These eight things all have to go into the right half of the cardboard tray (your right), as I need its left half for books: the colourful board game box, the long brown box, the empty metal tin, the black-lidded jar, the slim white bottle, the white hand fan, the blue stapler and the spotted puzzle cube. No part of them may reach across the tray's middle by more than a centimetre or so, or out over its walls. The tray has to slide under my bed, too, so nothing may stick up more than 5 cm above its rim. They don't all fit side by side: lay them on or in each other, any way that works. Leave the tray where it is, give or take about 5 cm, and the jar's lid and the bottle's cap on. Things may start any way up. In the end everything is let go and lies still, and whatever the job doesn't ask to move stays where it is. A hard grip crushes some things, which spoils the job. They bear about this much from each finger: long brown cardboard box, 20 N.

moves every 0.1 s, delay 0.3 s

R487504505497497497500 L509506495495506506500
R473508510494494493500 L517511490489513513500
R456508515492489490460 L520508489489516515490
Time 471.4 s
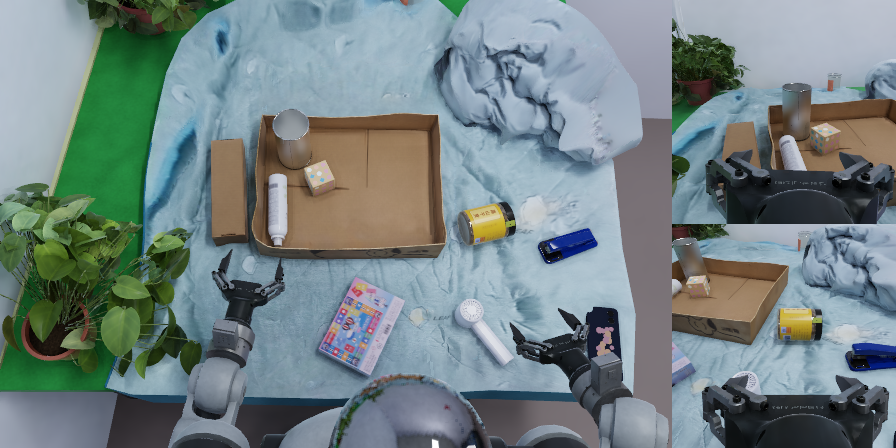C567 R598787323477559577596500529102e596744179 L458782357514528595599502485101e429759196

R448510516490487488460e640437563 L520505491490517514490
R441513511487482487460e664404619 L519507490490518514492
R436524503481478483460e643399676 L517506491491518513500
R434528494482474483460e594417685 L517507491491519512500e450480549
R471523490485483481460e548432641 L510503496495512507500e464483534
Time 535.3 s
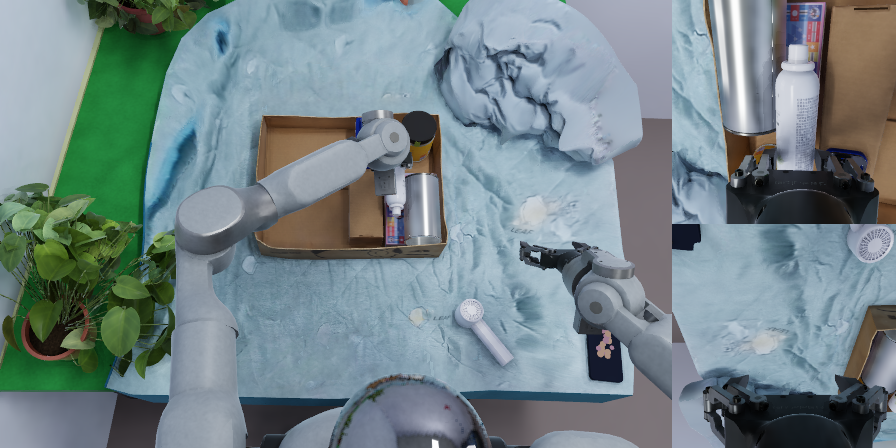C567 R606773356501578562400501500101e657696239 L535797412520591536402520501044e449708333

hold
L498502502500501499490
L497504503
L496505503
L498508501
L498509500
L499509499
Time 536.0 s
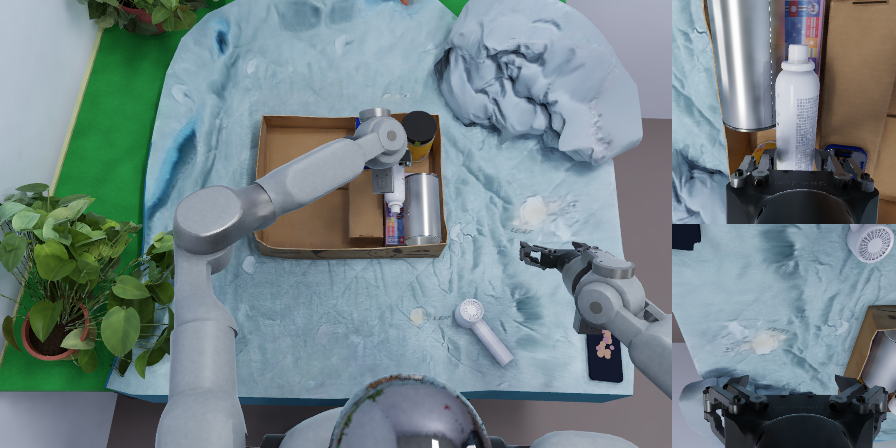C567 R606773356501578562400501500101e657696239 L535797413521591536402521502043e448708333

L500508499
L500509500
L500508500
L500509499
L500509499
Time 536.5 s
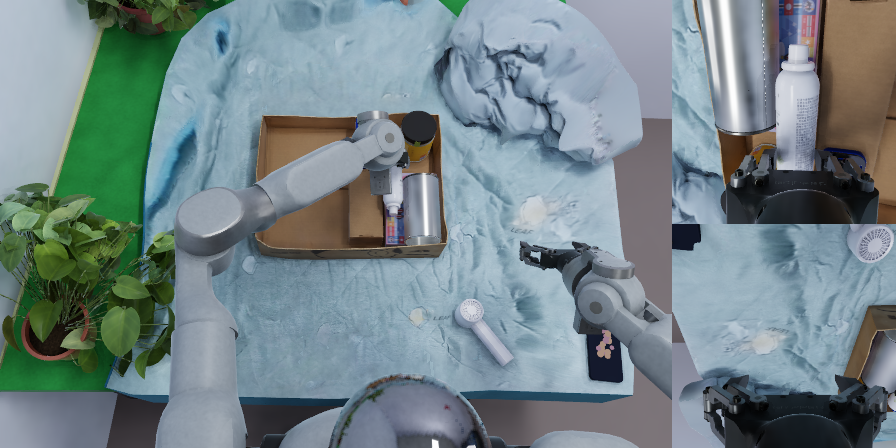C567 R606773356501578562400501500101e657696239 L534800413521591536402521502043e448709333

L500508499
L500508499
L501509500
L501509499
L500507499
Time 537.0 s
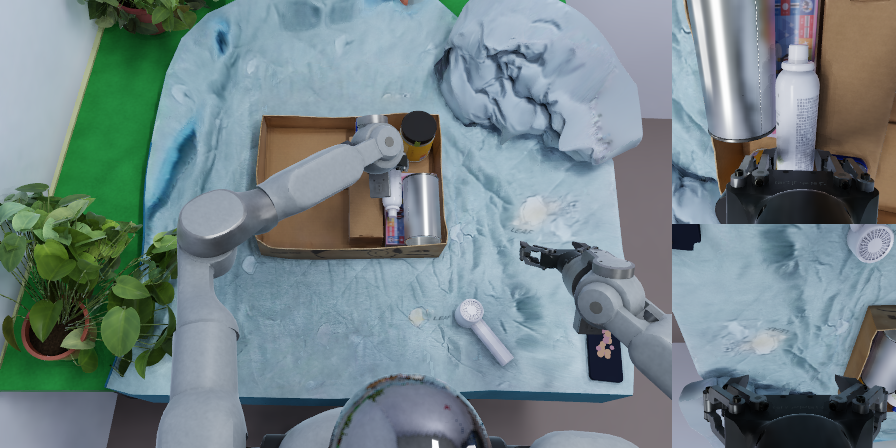C567 R606773356501578562400501500101e657696239 L534803413521591536402521502043e449711333

L500505500
L500504499
L500503499
L500503499
L500503499
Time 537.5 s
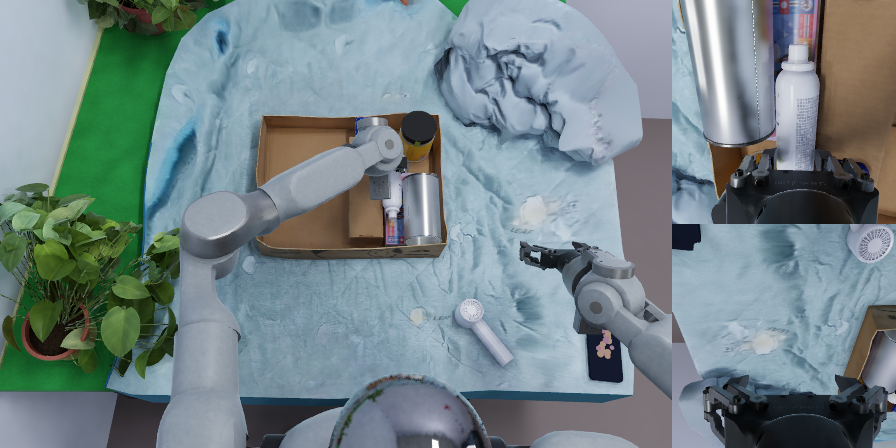C567 R606773356501578562400501500101e657696239 L534805413521591536402521502043e450712333

L500503499
hold
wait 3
L500500500500500500514
L500500500500500500508
L500500500500500500505
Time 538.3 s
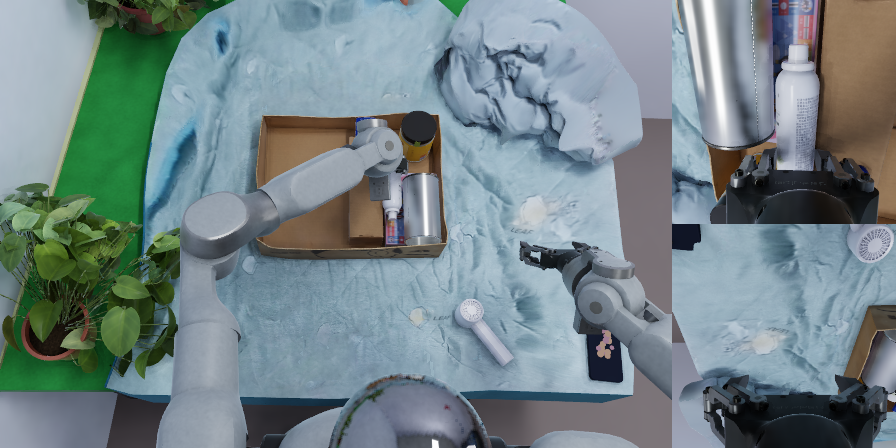C567 R606773356501578562400501500101e657696239 L534806413521591536402521502043e450712332

hold
hold
hold
R488503505 L499486500
R476506511501498500500 L499472500
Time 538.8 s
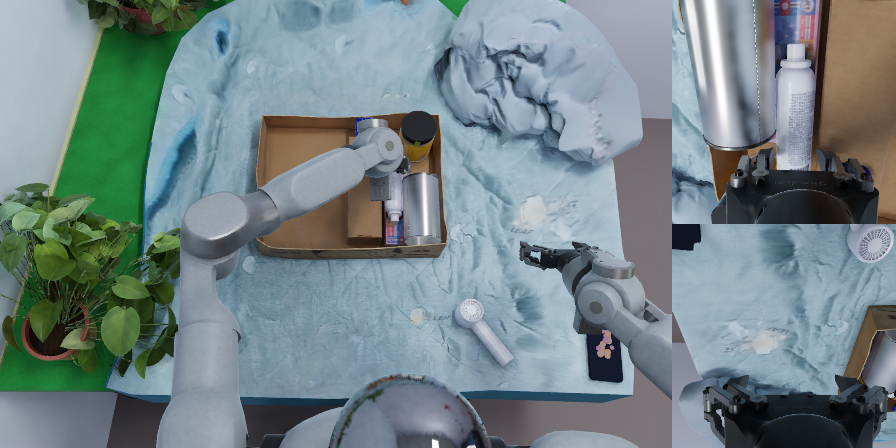C567 R606773356501578562400501500101e657696240 L535806413521591536402522502051e450712333

R461510515500496500491 L500457500
R457512517499497500491 L500453497
R448513521500495501488 L479467484500501500540
R445514524500495500493 L458483472500501500540
R443515524500495500500 L448493465499501500538
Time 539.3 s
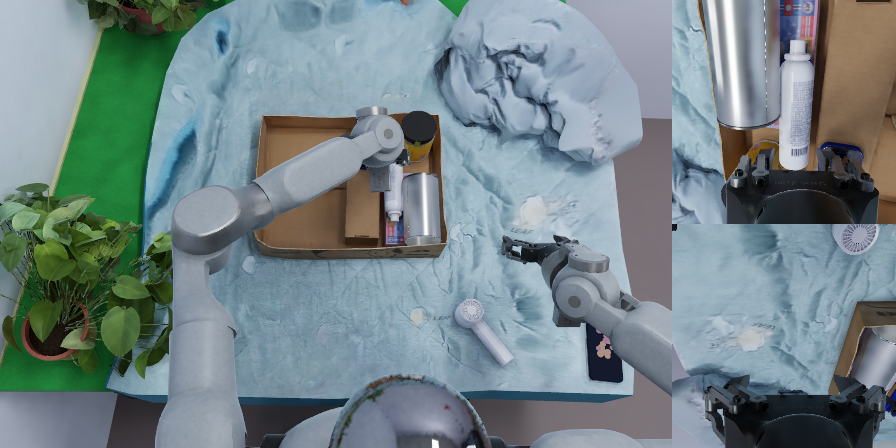C567 R595776361500578563400502498097e656698252 L533794413520591536402521501051e445707332

R442515524500494500500e477529557 L454490462500502499519
R443516524500494500500e473532552 L454488462500502499508e443500472
R442515525500495501500 L452489462e446501468
R443514526500495501500 L454490462
R444513526500495500500 L453491463
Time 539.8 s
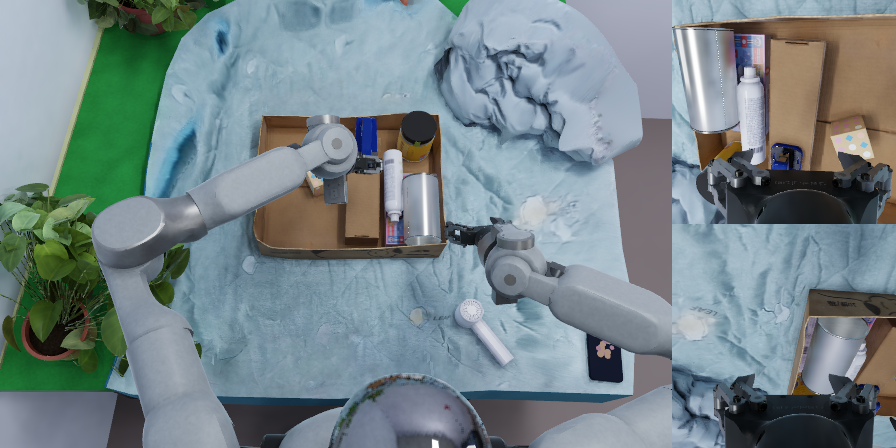C567 R567782373494577563401502489088e648707283 L508785400520591536402521500100e419702324

R445514526501495500500 L452489464
R444515525501495500500e458526534 L452489464
R444516524500495500500e456527530 L452489465
R443515525500495501500 L452489465
R444514526501496500500 L451489466
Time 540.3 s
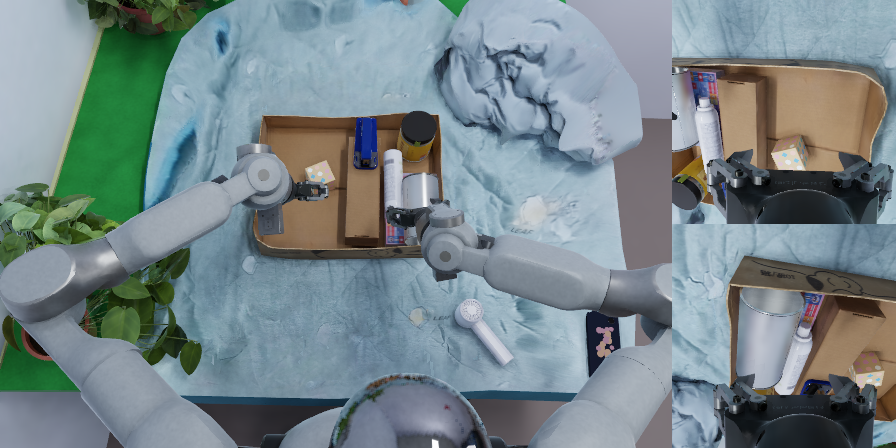C567 R538789386488576563402501479088e629718306 L481781383520591536402521501100e393700303

R446514526501496500500 L452489466
R449514522500496500500 L456490469
R456513521500497499500e456512514 L461490472
R463511518e463511510 L468492477
R469510514500499501500 L473493482
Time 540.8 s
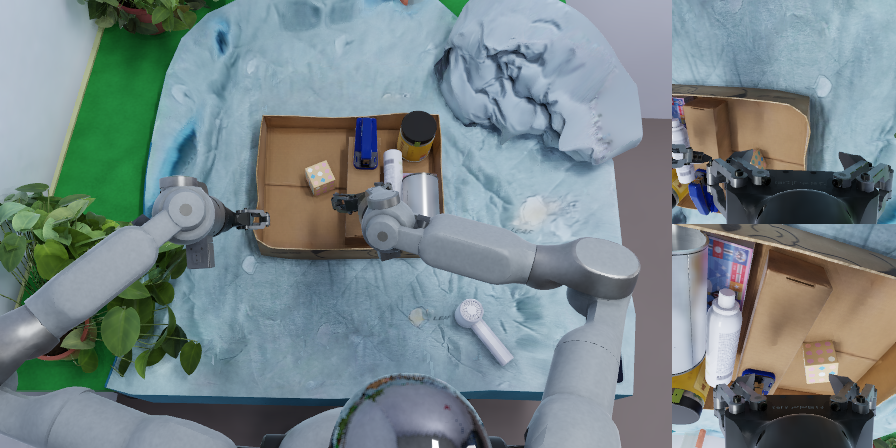C567 R508795398481576563404501471088e606727320 L453776365520591535402521501100e377697274

R483505509 L487496490
R496503503 L498498497
L504498499
L503499499
L502499500
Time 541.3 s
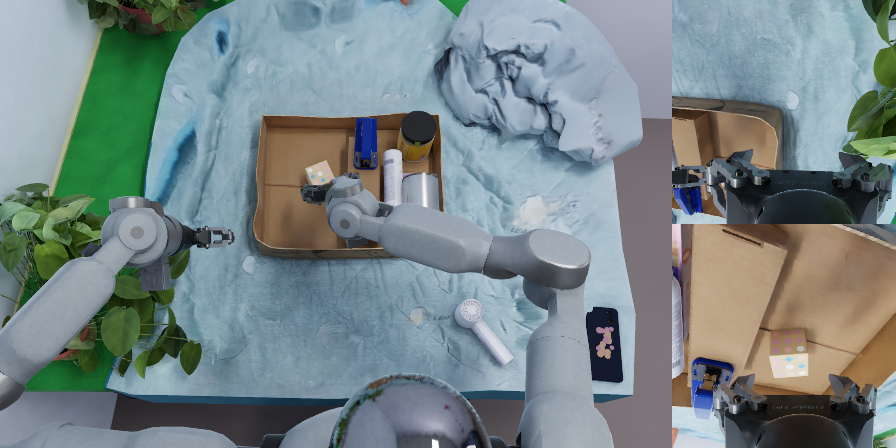C567 R494799405479575563405501468088e591730324 L439773357520591536402521501100e373696256

hold
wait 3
R498508505500496499492
R497517511500492499492
R500520515500494499491
R500519517500497499495
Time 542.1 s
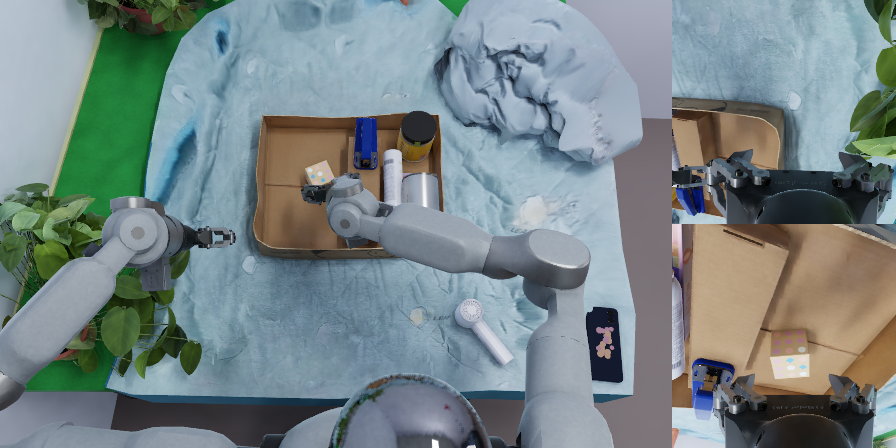C567 R493800405478575562406501466087e591730324 L440773356521591535402521502100e373696256

R496516514
R497515512
R497512509
R498510508
R498507506
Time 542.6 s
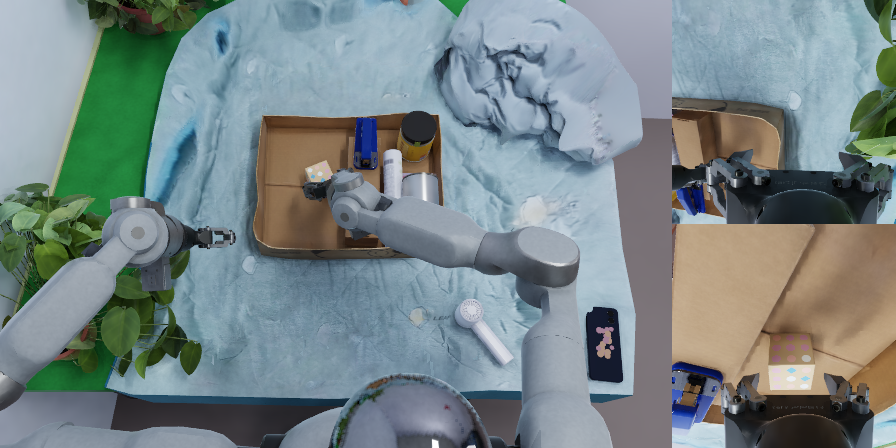C567 R492808411474575560409502459078e588730325 L440773356521591535402522502100e373696256

R499505503
R499502501500500500492
R499500500500500500492
R499500500500500500484
R499500500500500500484
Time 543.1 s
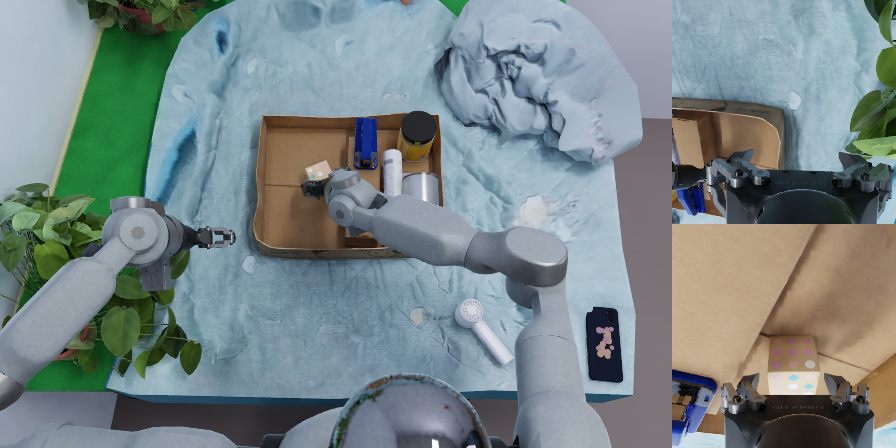C567 R490813415475576560409502459076e583731325 L440773356521591535402522502100e373696256

R500500500500500500484
R500500500500500500484
R500500500500500500484
R500500500500500500492
R500500500500500500492
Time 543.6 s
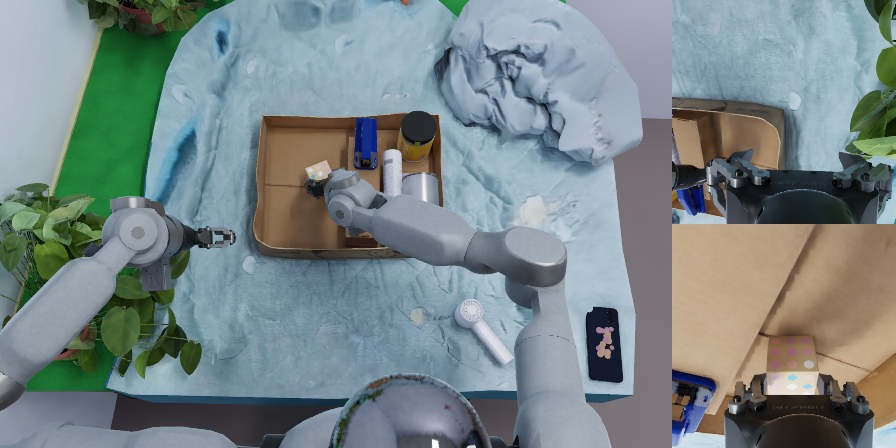C567 R490813415474576560409502459056e583731325 L440773356521591535402522502100e373696256

R500500500500500500492
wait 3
R500487500
R501473500499501501490
R503456503500503501490
R505449504501505501490
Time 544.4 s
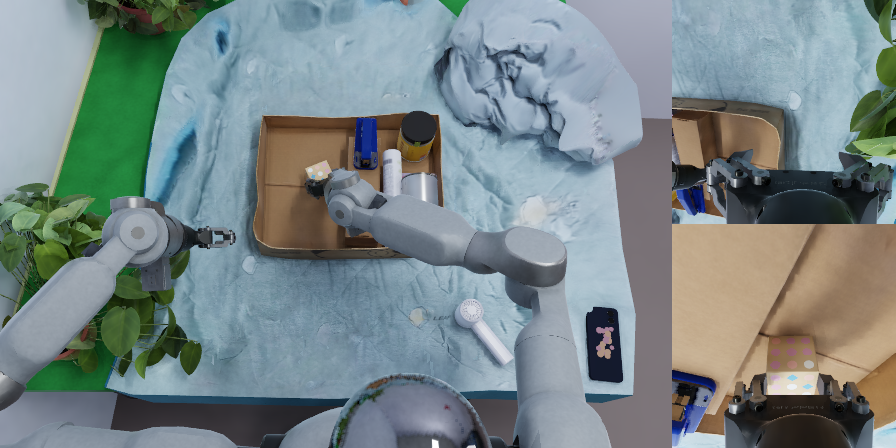C567 R490813414475576560409502459056e584731325 L440773356521591535402522502100e373696256

R511443502500506501490
R520439502500507501490
R535444505501508501490
R544453503501509501490e533475497
R556470503501509500490e539480492
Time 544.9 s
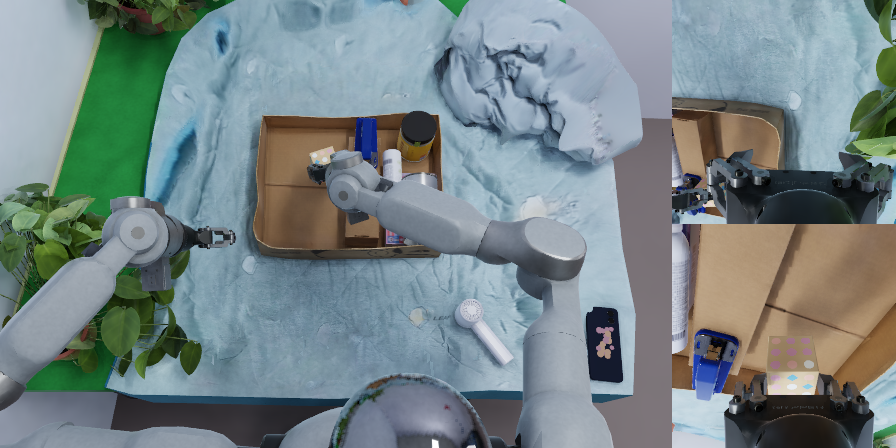C567 R495792414480577560406501467056e589724327 L440773356521591535402522502100e373696256

R561479504502509500490
R565494501500510501490
R564500501500509501490
R561511501501508500490
R558517501501508500490
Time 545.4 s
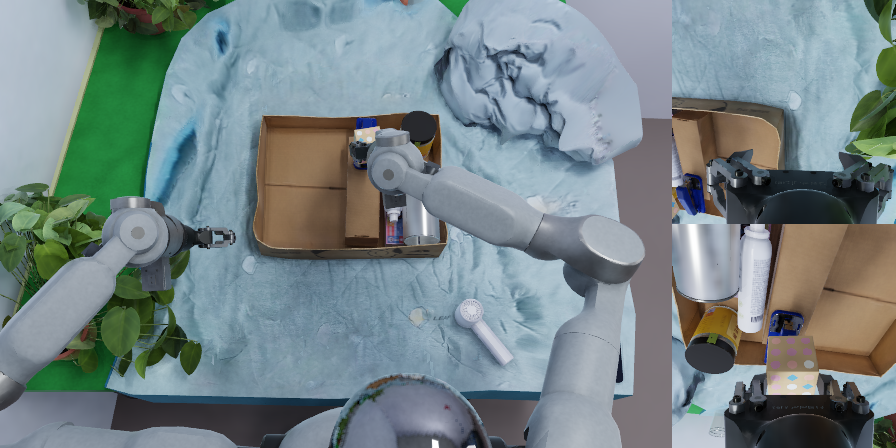C567 R521775416489576564401500483056e606716323 L440773356521591535402522502100e373696256

R543528499500507501490
R530534499500506501490
R514535498499503500490
R507530500
R502516501
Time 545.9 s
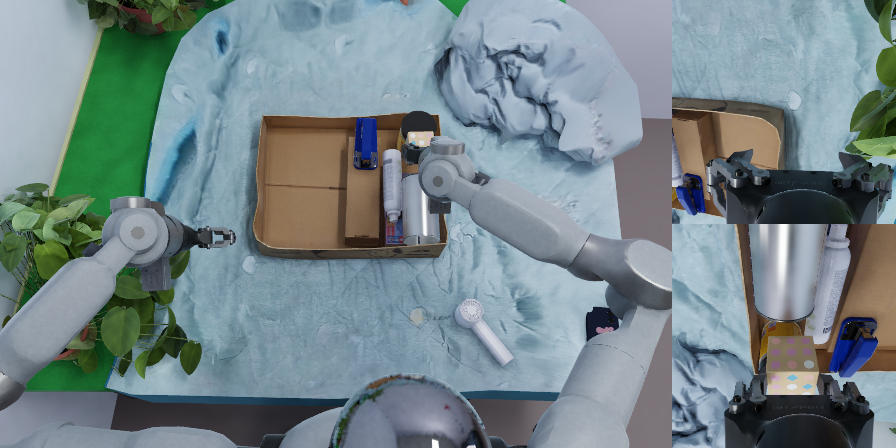C567 R548783417497575566400499497056e620719314 L440773356521591535402522502100e373696256

R500505500
hold
R499498501
R499498501
R500498501
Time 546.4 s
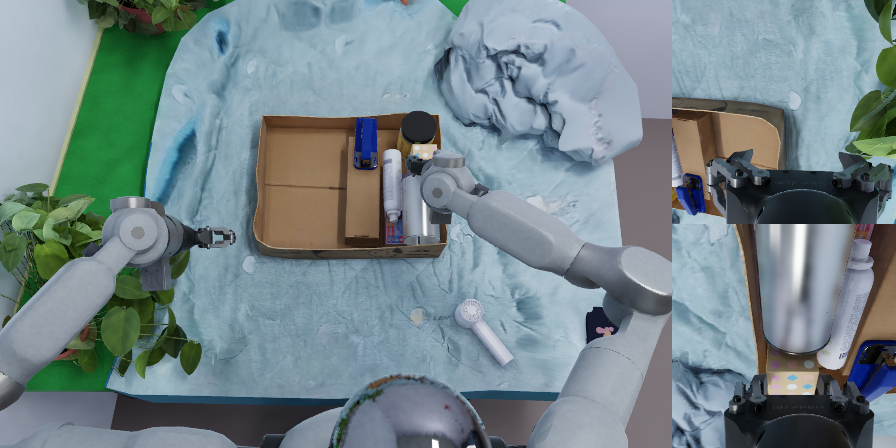C567 R551794416499576565400499499056e620722312 L440773356521591535402522502100e373696256

hold
R500501501501501500490
R501504501
R500507499
R501506498
R500506498
R500507499
R500509499
R501507499
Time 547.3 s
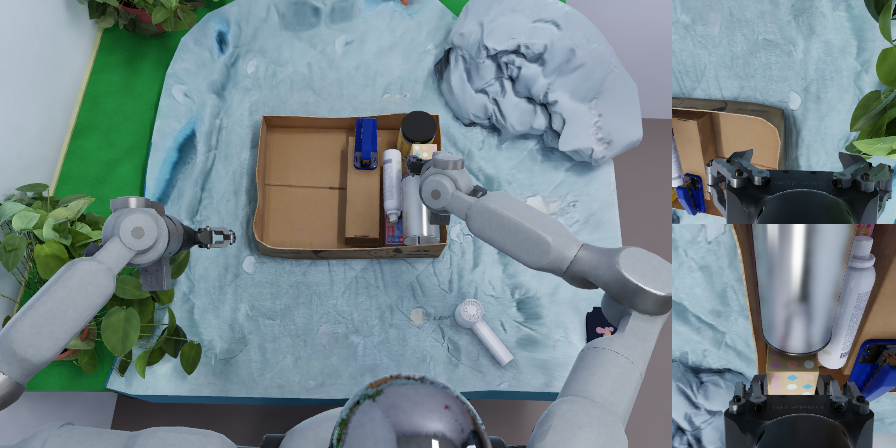C567 R551794417499575566400499500056e620723312 L440773356521591535402522502100e373696256

R501506499
R500507499
R500508499
R500507498
R501506499
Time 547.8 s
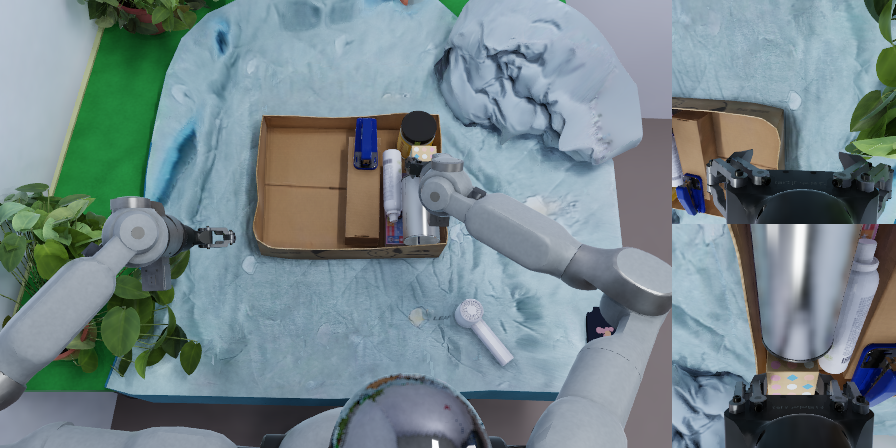C567 R551797417499575566400499500056e620724312 L440773356521591535402522502100e373696256

R500507499
R500509499
R500507498
R501506498
R501507499
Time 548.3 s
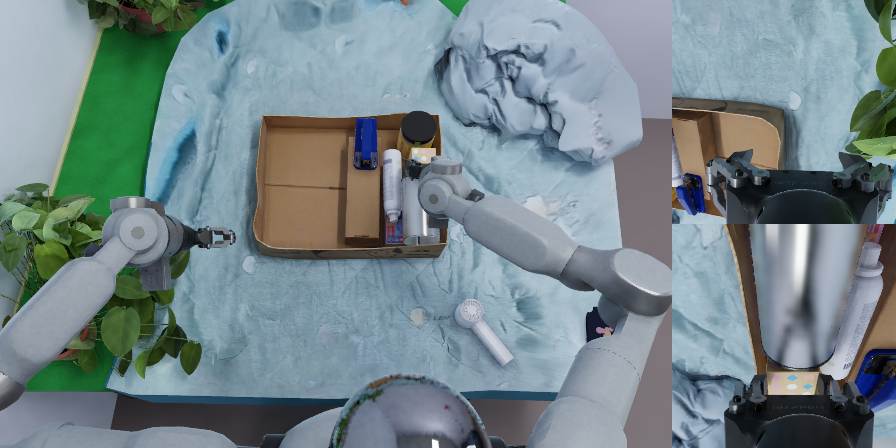C567 R551799417499575566400499500056e619725312 L440773356521591535402522502100e373696256

R501508499
R500507498
R500506499
R500506499
R500507499
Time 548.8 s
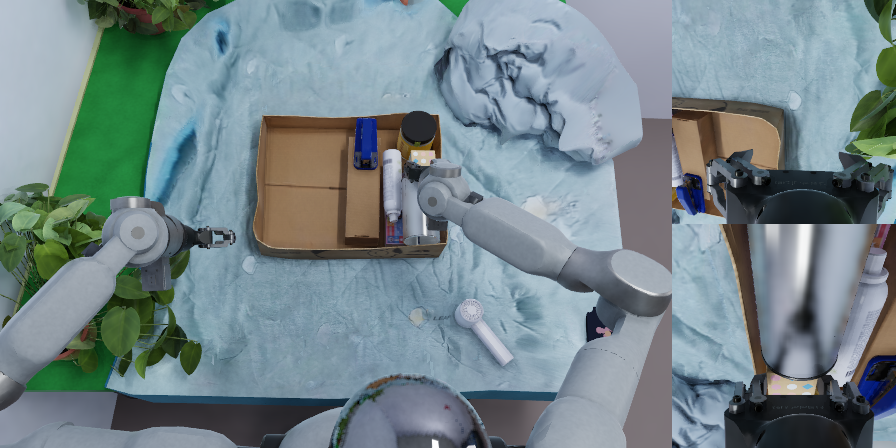C567 R551802417499575566400499500056e619726312 L440773356521591535402522502100e373696256

R500507499
R500508498
R501508498
R500508498
R500500500
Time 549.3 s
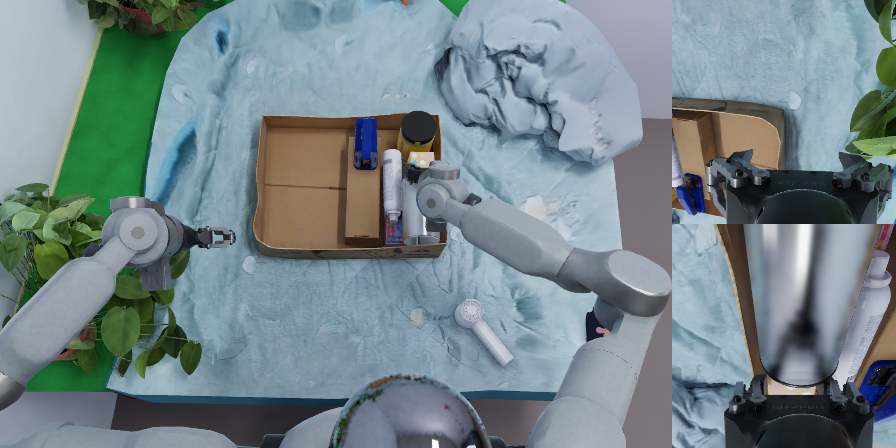C567 R551804417499575566400499500056e618727312 L440773356521591535402522502100e373696256

R500500500500500500490
hold
hold
R500502499
R500502499
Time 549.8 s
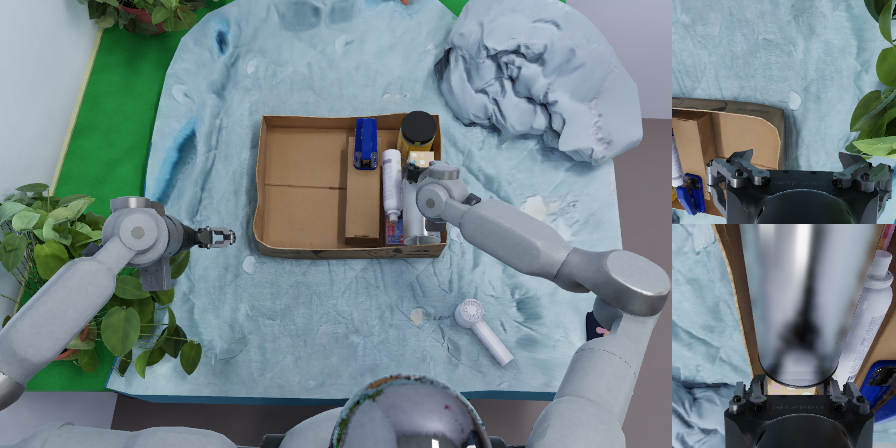C567 R551804418499575567400499500056e618727312 L440773356521591535402522502100e373696256

R500502499500500500514
R500501499500500500511
R501501499500500500508
hold
hold
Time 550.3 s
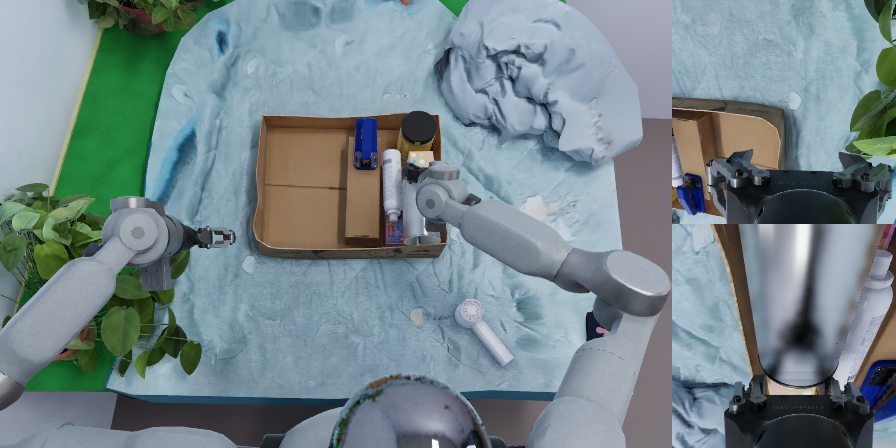C567 R551804418499574567400499500058e618727312 L440773356521591535402522502100e373696256

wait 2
R500485500 L511506504499500499500
R500470500 L523512509499500498500
R503458491498498499500 L533520512498501496491
R506456480496496497500 L537523514497501495491
R512467461493493495493 L541527517496501494482
R515478445491491494493 L546529519495501493482
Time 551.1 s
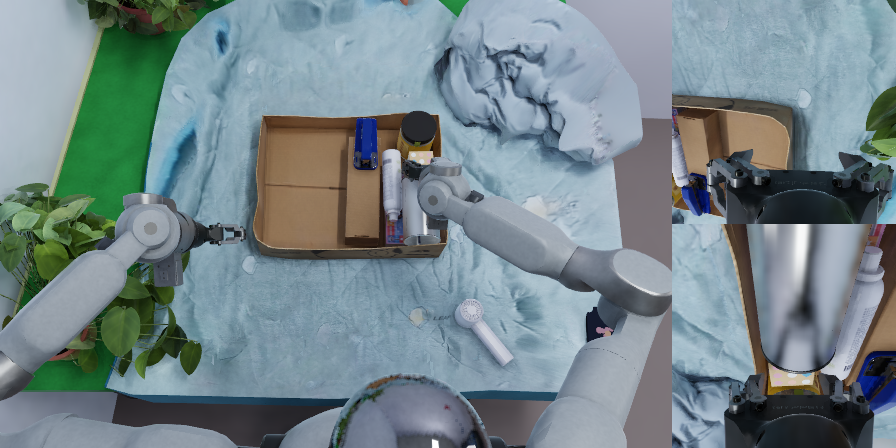C567 R551798416499576565400500500066e621724311 L447776359523591535403524502099e374697263

R519487437489490494495 L547530520495500493482
R518490437488489494500 L547530521495500493482
R520493437488489494500 L546531521495500493482
R519495437488488494500 L546531522495500493482
R520497437488487494500 L545531522495500494482
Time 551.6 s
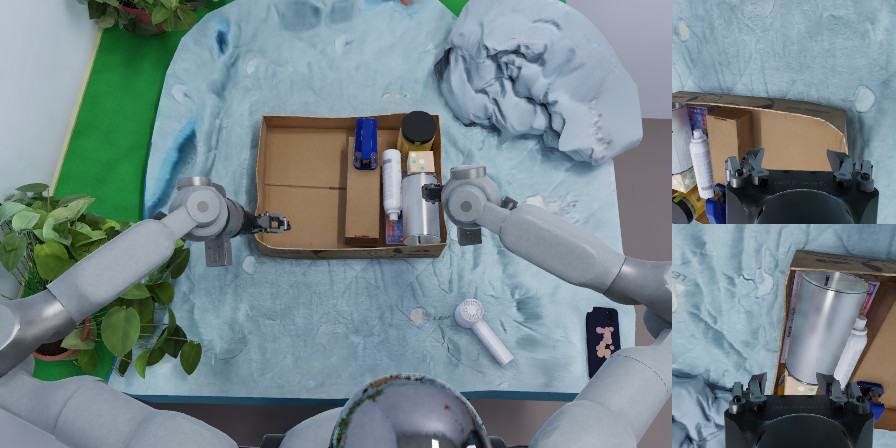C567 R559787391499586551401508485060e633714303 L471789369536589528407536503072e382701286

R520498437488487495500e520447477 L545530522496500494482
R521501437488488496500 L540528520497500495482
R526502438488488495500 L533528518497500496482
R525508438488487496500e495419484 L516530512498499498482
R526511439488487496500e490433486 L500534505499499500482
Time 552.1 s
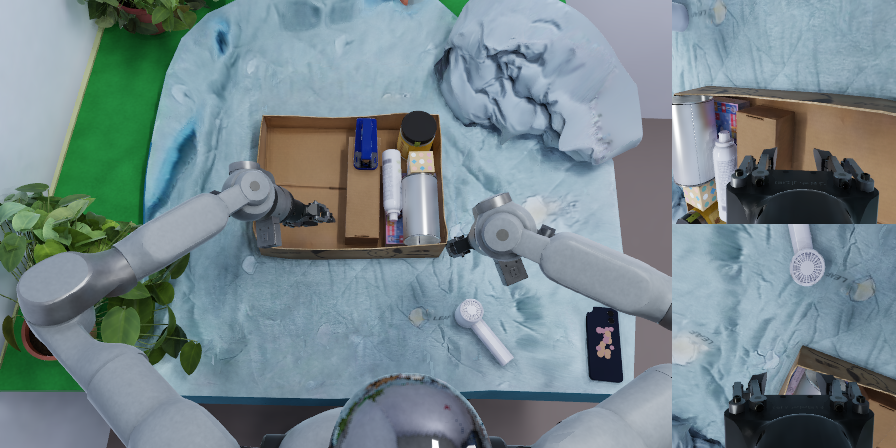C567 R569787357498596529409510461060e644698291 L498803379548586520412548502041e397710306

R524520445489490496500 L494523501500499501483
R519527453491491497500 L489520499499498504486
R510532468492493499500e493497511 L486520497499498504489
R506534481493495500500e487498523 L484519498499498504491
R505520494497497499500 L483521496499498505494
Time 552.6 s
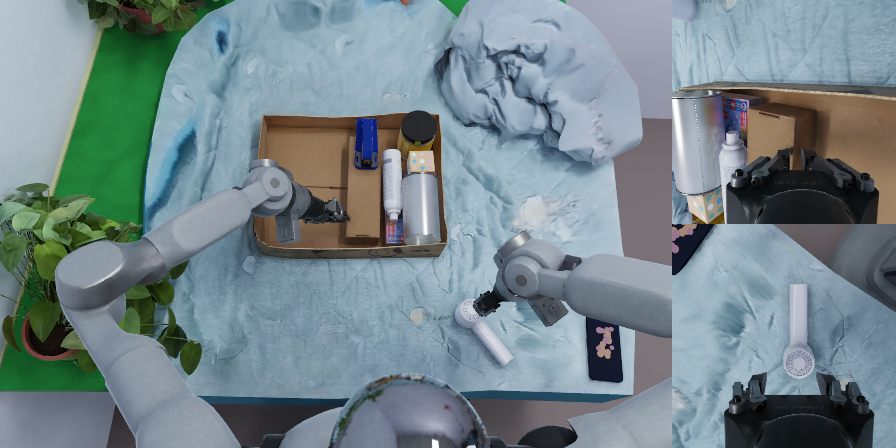C567 R579794328499600508420504440060e644669285 L508810384553583518416554503012e405716312

R504506498 L483519496499498505500e499498500
L484520494499498505500
L495507495
L500499500
L500499500
